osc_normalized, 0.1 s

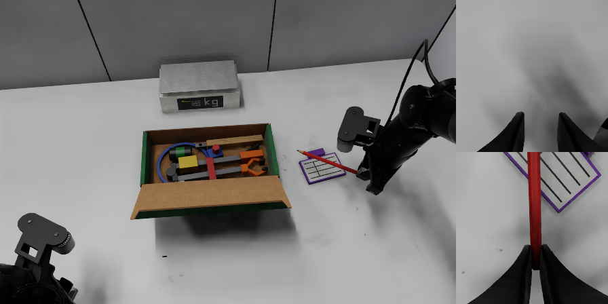R 331 -299 73, 12 13 -98, 85 -52 3, 7. L 171 235 72, 19 -12 -97, -51 -86 1, 24. Camera 12 -8 677, 54 -6 -84, -10 -99 0

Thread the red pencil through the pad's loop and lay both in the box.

[0.146, 0.005, 0.013, -0.013, -0.033, 0.225, 1.00, 0.000, 0.000, 0.000, 0.000, 0.000, 0.000, 0.51]
